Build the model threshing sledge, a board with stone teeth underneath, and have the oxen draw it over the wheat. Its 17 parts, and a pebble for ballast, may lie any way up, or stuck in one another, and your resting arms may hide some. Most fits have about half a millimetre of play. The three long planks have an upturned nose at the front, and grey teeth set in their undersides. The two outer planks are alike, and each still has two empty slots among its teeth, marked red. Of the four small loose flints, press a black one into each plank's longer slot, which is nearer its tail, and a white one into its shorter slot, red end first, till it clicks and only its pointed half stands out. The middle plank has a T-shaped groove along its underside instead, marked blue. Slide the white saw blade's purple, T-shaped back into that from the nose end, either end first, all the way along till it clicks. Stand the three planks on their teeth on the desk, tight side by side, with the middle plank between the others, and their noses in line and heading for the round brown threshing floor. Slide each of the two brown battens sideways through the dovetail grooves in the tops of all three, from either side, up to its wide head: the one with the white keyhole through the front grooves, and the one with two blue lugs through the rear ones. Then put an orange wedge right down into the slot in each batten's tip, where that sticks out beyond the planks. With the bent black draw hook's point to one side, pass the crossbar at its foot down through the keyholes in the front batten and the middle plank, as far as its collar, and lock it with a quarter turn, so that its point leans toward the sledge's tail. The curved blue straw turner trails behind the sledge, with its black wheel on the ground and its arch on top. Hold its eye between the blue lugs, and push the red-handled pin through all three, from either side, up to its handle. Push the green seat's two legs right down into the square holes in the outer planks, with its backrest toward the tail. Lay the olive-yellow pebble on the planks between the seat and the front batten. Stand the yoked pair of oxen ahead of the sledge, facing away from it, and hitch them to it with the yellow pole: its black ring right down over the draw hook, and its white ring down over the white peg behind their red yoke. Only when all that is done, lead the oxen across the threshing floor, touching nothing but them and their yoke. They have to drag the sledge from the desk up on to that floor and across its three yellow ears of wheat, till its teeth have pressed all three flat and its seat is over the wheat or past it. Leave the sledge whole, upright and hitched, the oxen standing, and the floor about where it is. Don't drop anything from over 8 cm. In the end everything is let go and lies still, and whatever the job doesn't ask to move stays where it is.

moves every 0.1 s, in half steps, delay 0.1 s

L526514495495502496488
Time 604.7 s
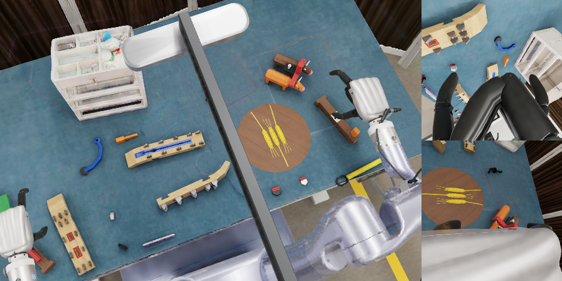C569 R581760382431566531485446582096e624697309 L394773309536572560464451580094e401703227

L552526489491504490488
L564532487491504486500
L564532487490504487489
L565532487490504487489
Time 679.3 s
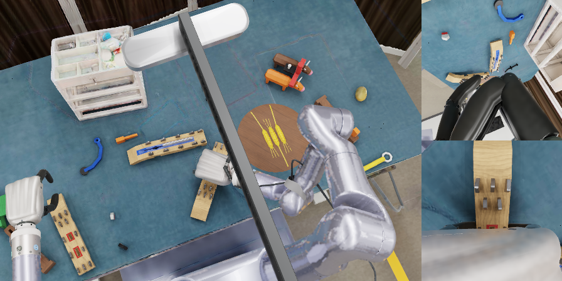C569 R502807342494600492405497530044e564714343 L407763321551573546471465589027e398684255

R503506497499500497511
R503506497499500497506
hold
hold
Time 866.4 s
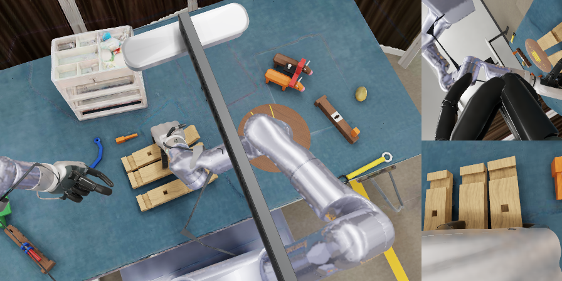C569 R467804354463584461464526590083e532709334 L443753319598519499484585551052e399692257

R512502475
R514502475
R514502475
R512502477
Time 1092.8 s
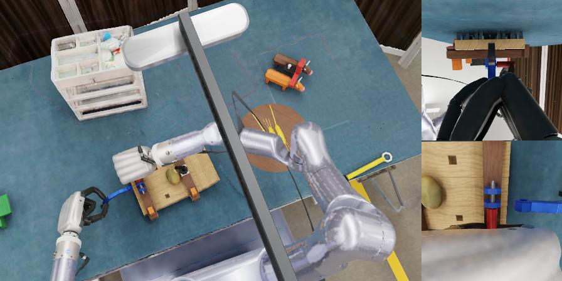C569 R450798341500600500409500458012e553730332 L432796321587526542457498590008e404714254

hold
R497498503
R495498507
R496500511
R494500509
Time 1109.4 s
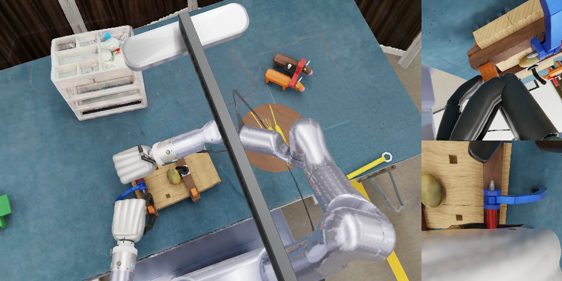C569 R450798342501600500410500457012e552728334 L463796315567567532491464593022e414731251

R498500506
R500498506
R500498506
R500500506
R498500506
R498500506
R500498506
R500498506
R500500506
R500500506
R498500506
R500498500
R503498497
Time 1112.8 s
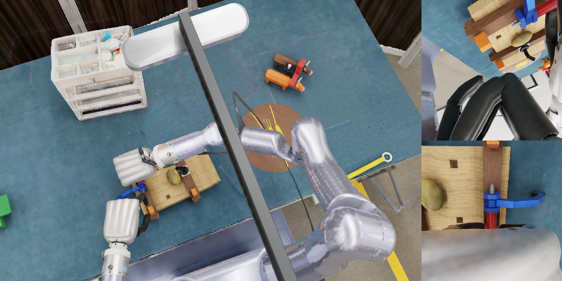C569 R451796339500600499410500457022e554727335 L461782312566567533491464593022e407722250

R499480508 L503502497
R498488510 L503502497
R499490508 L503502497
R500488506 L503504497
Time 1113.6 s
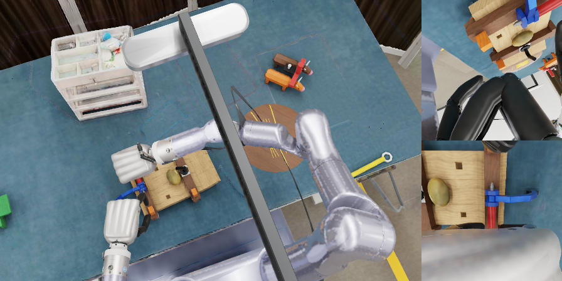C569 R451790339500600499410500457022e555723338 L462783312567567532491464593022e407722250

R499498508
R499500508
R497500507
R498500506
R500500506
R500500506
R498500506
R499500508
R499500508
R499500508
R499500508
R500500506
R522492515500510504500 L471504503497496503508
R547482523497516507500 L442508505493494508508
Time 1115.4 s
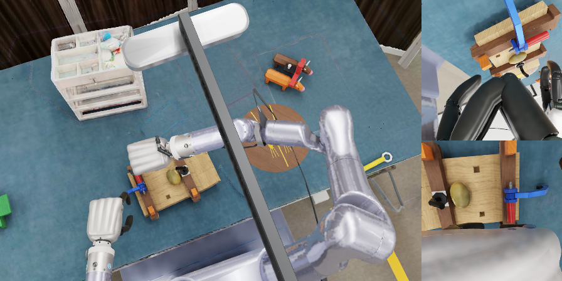C569 R461786342494600496406493467022e571722338 L449785313561573530489470595030e403714250

R560482533497520507500 L424508506491492512506
R540488525499514504500 L453504505495494507500
R539490522499512504500 L452504507494494509511
R547482523497514507500 L441506509493494508511
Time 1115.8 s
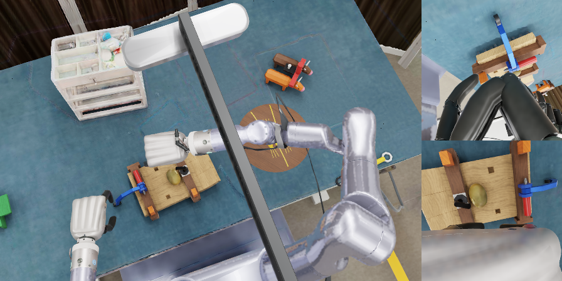C569 R471783346490599494404489476022e582722336 L437787313555578529486475596037e401708251

R556480531497518507500 L425506509492494510507
R538486524498514506500 L450504506494496509500
R539486522498514506500 L450504506494494509511
R549480524497516507500 L441506507493494508511
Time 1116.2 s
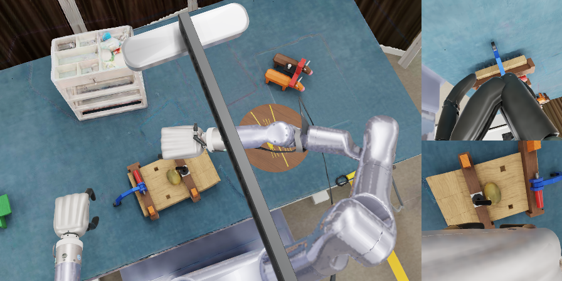C569 R481779349484598492402483487022e594723330 L423788314549583527483480596046e399701253

R558480532497518507500 L425506509491492512507
R538488524498512506500 L452502507494496509500
R514496512 L454502507495496507511
R502498505 L439508506493494508511
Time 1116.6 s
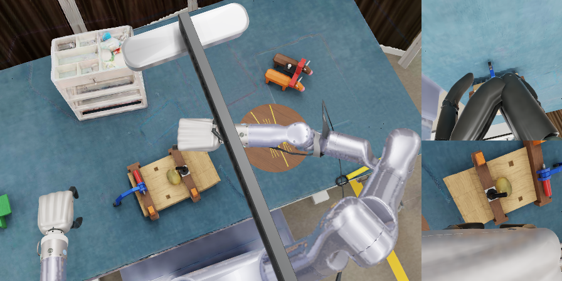C569 R488777353481598492402480493022e600724326 L414790315544586524480483597053e399697254

R499498504 L425508509491492512507
R500500506 L454502507495496507500
R500500506 L454502507495496507511
R500500506 L441508507493494508511
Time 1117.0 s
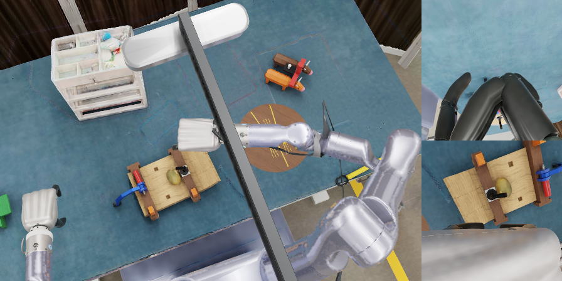C569 R487777352481598492402480493022e600724326 L402791316538590521477487596060e399694256

R500500506 L427506510492492510506
R500500506 L454502507493496506500
R500500506 L454502507495496507511
R501500507 L441508509493494508511
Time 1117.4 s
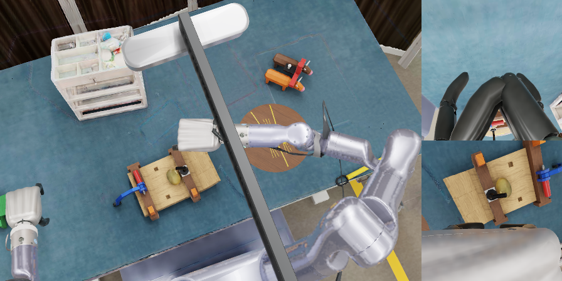C569 R487777352481598492402480493022e600724326 L390793317533593518474491596067e399692258

R501500507 L428508508491492512507
R500500506 L457504506495496507500
R500498506 L457506506493496506505
R500498506 L441510507491494507505
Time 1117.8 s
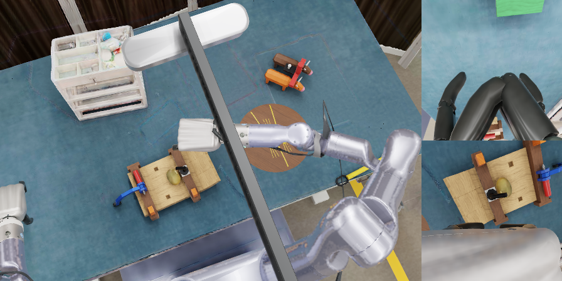C569 R488777352480598492402480493022e600724326 L378794317527595514470494595072e399691260

R500500504 L434506508492494510500e502504505
R500500504 L457506504493496506500
R500500504 L466508504496496505500
R500500504 L468508504496496505500
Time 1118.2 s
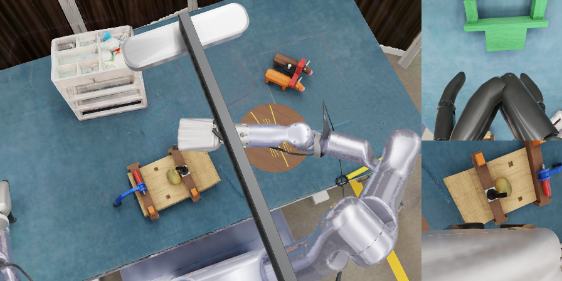C569 R488777352480598492402480493022e600724326 L367795318520597510466497594073e400691261

R500500506 L471506508497496503500
R500500506 L476504506497498503500
R500500504 L481504503
R500498504 L486504503497498501500
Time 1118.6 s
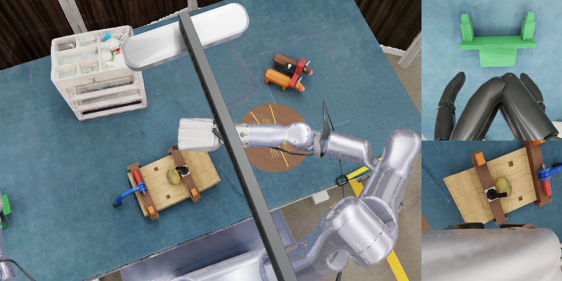C569 R488777353480598492402480493022e600724326 L361796319518598509464498593073e400692262

R500498504 L488506502
R500500504 L490504504497498501500
R500500504 L490504503
R500500504 L490504504497500501500
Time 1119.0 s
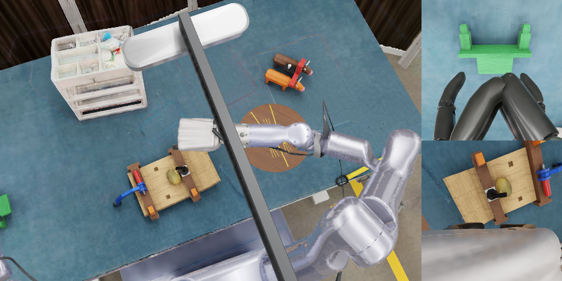C569 R488777352480598492402480493022e600724326 L358796319517598507463500593073e400693263

R500500504 L495504502
R500500504 L501502503
R500500504 L503502503
R500500504 L503502503
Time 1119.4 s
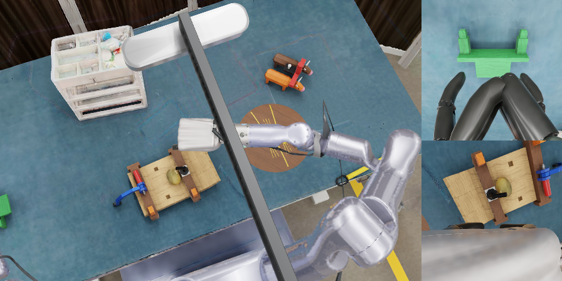C569 R488777353480598492402480493022e600724326 L356797319516598506463500593073e401693263

L503502503
L506502502
L506502502
L504500501
hold
L503500503
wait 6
L504516501
L506526502
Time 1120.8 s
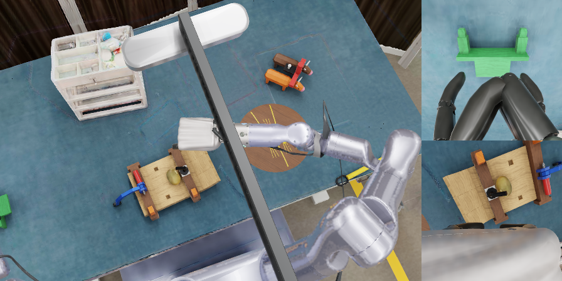C569 R488777353480598492402480494022e600724326 L357797320516598506463500593073e401694264

L508530501
L504526500
L502520501
L504516500
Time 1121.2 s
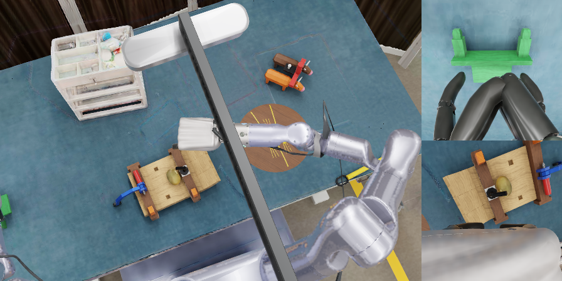C569 R488777353480598492402480494022e600724326 L358802320516598506463500593073e401699264

L504516500
L504516501
L502512501
L503508499
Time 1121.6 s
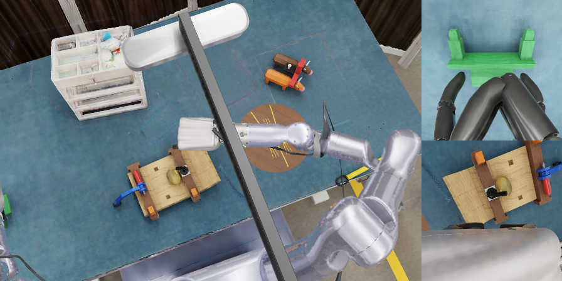C569 R488777353480598492402480494022e600724326 L358805320516598506463500593073e402701264

hold
L500502500502500501482
L500500500502500501482
L500502500500500500483
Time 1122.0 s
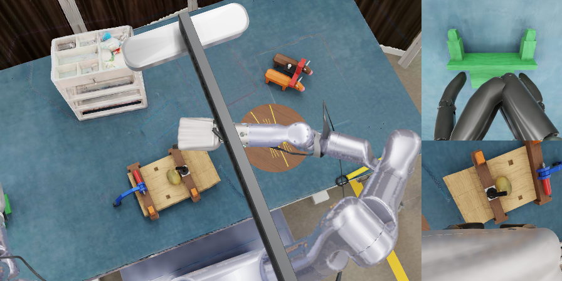C569 R488777353480598492402480494022e600724326 L358805320516598507463500593061e402702264

L500502500500500500491
L500500500500500500460
L502500501500500500460
L500500500500500500460
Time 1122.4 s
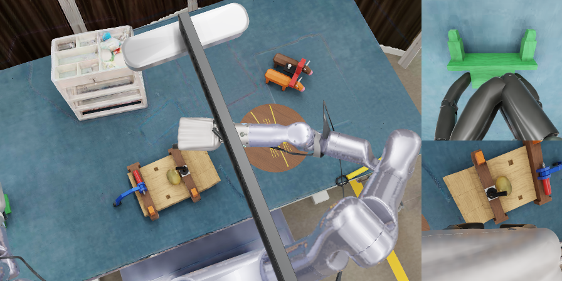C569 R488777353480598492402480494022e599724326 L358805320516599507463500593055e402702264

hold
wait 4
R471472480487492499500 L502470501
R442444457472486500500 L503442499
R435446457477482499500 L517440507504500491490
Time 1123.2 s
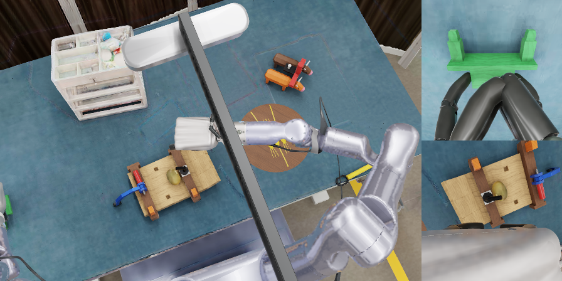C569 R482771349480596481403478492022e596720331 L360801319517598506463501593055e401698264

R443464464482484497500 L533454509507498483490
R447468466480484496500 L548468504506500481490
R468480478490490498500 L527480502502500490490
R463482479490490498500 L526482504502500490490
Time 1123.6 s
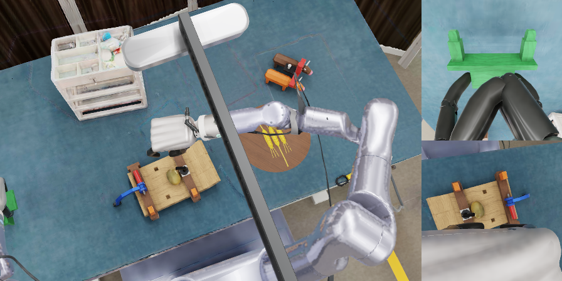C569 R472765343484593468403479485022e584713340 L367794320528596509463502593055e400688262

R451480472484488498500 L545482505506500481490
R438474462481484499500 L556480505507500477490
R461484474487490499500 L530486501503500488490
R461486474488492497500 L530486501503500488490
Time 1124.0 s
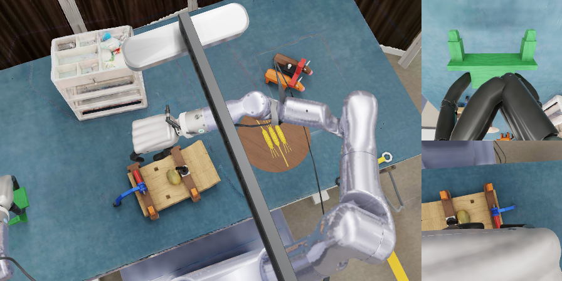C569 R462761338488590457404478480022e573711343 L377792321540591512463504593055e400684261

R448488468483492495500 L545482505506500481490
R437486459482490497500e423506499 L556480505504500478490
R462490472488492497500e452510496 L530488499503500488490
R487496488 L536486502504500484490
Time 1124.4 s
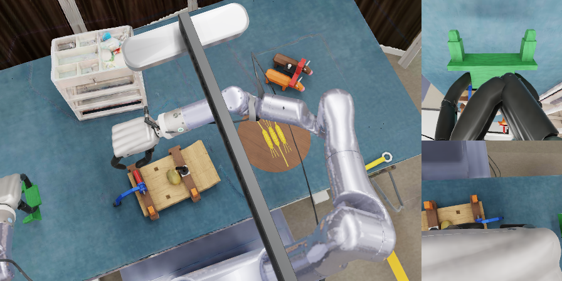C569 R452759332493584446405478478022e564711344 L386789322552584514464506593055e400681259

L554480504505498476490
L552480504504500480490
L552480504506500479490
L561480505506500474490
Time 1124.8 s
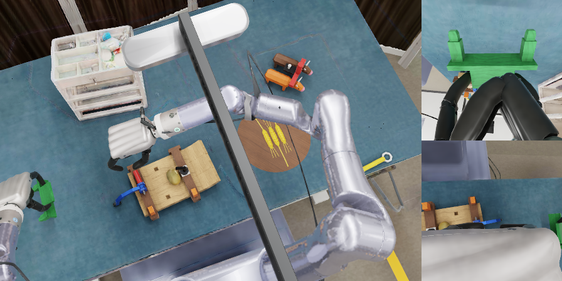C569 R452759333493584447405479478023e562711343 L397785323565573518464509593055e400679257

L553482502504500478490
L552480504506500481490
L561480505505500476490
L556482505506500479490
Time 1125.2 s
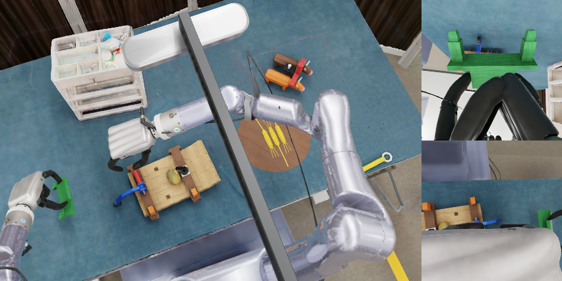C569 R452759333493584447405479478023e562711343 L410781324577560521466512593055e399678255

L552482504506500479490
L561480503507498473490
L557482503506500479490
L559484504504500478490
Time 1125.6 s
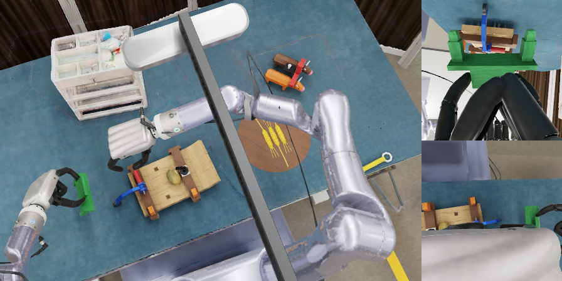C569 R452759333494584447405479478023e562711343 L421777324586546523467514593055e399679254

L564480506507500473490
L559482504507500477490
L559482504504500478490
L561480505505500476490
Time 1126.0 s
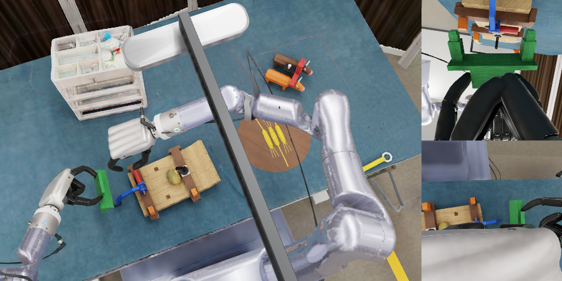C569 R452759333494584447405479478023e562711343 L433774325592529525469516594055e398682253

L556482505506500479490
L532492502503500486490
L527492502503500488490
L526492504504498489490
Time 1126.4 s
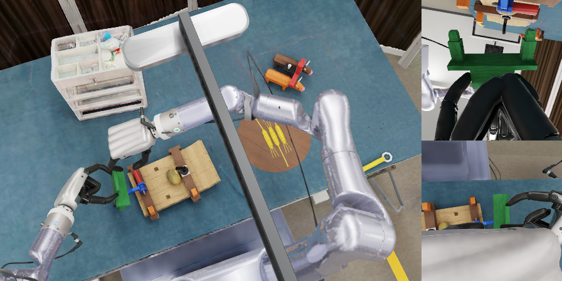C569 R452759333494584447405479478023e562711343 L441771326595518526471517594055e398685253

L529490503504498489490
L523492503502500490490
L518492503501500492490
L516494502502500494490
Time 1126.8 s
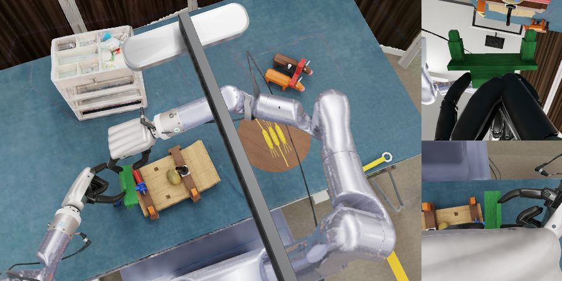C569 R452759333494584447405479478023e562711343 L447770326596510526472518594055e398687253

L516494502502500494490
L514496501502500494490
L514494501502500494490
L510496502
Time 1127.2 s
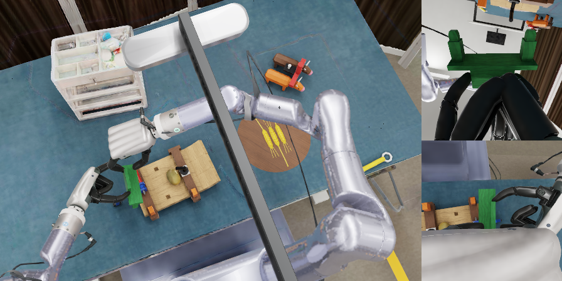C569 R452759333494584447405479478023e562711343 L449769326596507526473518595055e398688253

L506496502
hold
hold
hold
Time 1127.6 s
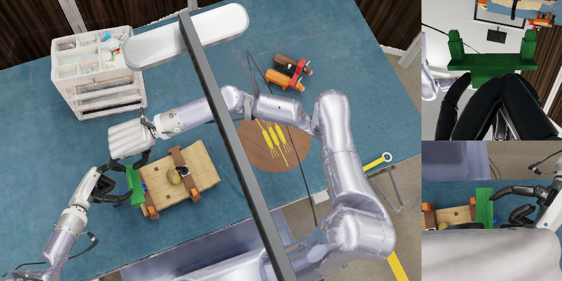C569 R452759333494584447405479478023e562712343 L450769327596506526473517595055e398689253

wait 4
R501514492501500503500
R501524486
R503526486
R502516494499502502500
R500514494
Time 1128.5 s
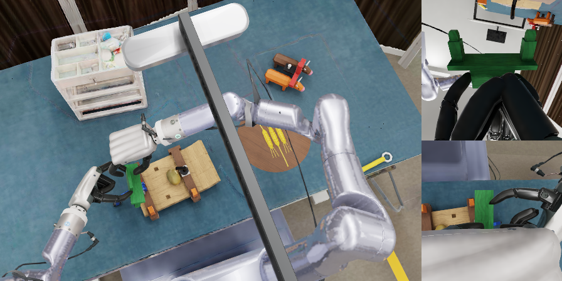C569 R452763330492584447405477478023e563715342 L450769327596506526473517595055e398689253

R499514493
R499514493
R500514494
R501512496500500500487
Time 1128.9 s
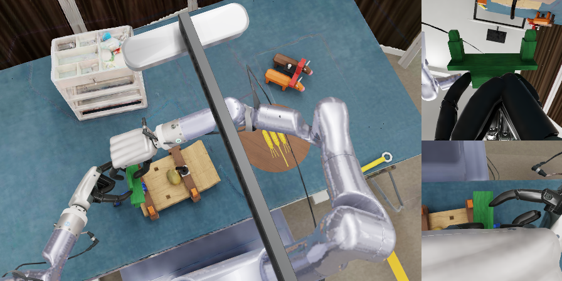C569 R452765328491584446405476478023e563717341 L450769327596506526473517595055e398689253

R501510498500500500487
R501508498500500500489
R501506498501500498494
R502502501501500498495
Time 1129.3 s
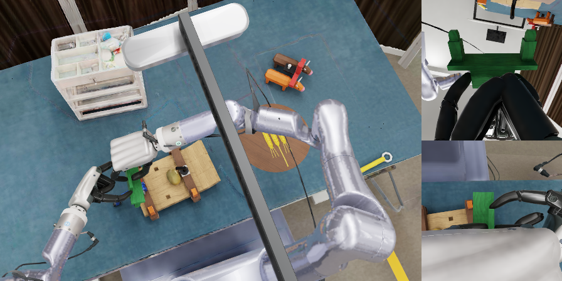C569 R452766328492584446405476478008e563718341 L450769327596506526473517595055e398689253

hold
hold
R501500503
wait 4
L500502500501500498514
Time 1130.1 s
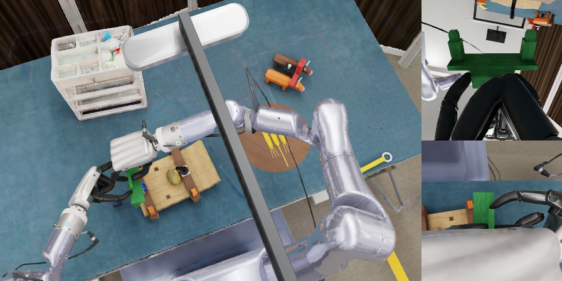C569 R452766328492584447405477478008e563718341 L450768327596506526473517595055e398689253

hold
L500500500500498500513
L498500499500498500507
L498500499498500499505
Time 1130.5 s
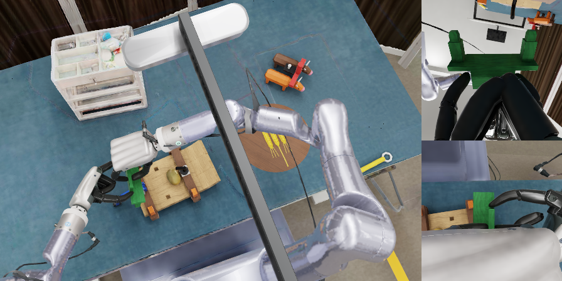C569 R452766328492584447405477477007e563718341 L450768327596505527473518595061e398689253

hold
L480500496
L464498492
L461502491
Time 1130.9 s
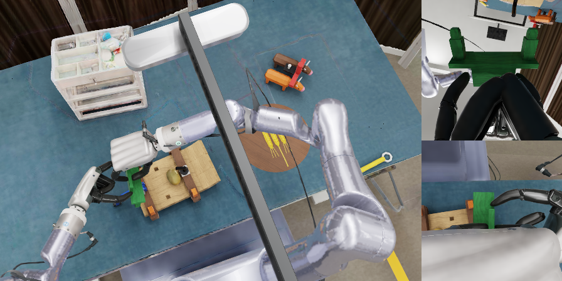C569 R452766328492584447405477477007e563718341 L448768326596504526474518595061e398688253

L476502495
L481500494
L479500494
L476502495
